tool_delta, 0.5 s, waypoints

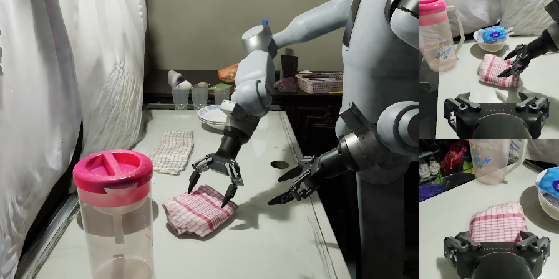R -14 509 852, -43 72 -54, -78 0 62, 102. L 135 430 760, -75 60 29, 35 -1 94, 102. Camera 553, 0 38 93, 100 0 0

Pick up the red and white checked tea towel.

R495500512500500500500
